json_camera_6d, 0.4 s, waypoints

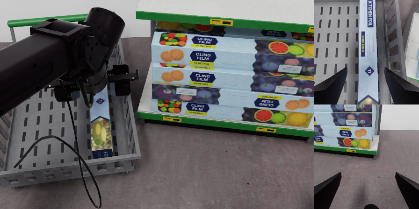R 307 141 579, -4 -49 87, 100 -2 4, 92. L -126 -25 741, -9 22 97, 99 -10 12, 63. Camera 617, 0 -71 -70
{"right": {"position": [0.307, 0.141, 0.579], "rotation": [-0.001, -0.871, -0.492, 0.999, -0.022, 0.036], "gripper": 0.092}, "left": {"position": [-0.126, -0.025, 0.741], "rotation": [-0.121, -0.971, 0.208, 0.988, -0.098, 0.117], "gripper": 0.063}}

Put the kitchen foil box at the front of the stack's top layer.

{"right": {"position": [0.307, 0.141, 0.579], "rotation": [-0.001, -0.870, -0.493, 0.999, -0.022, 0.037], "gripper": 0.092}, "left": {"position": [-0.127, -0.025, 0.780], "rotation": [-0.117, -0.972, 0.206, 0.989, -0.096, 0.108], "gripper": 0.064}}
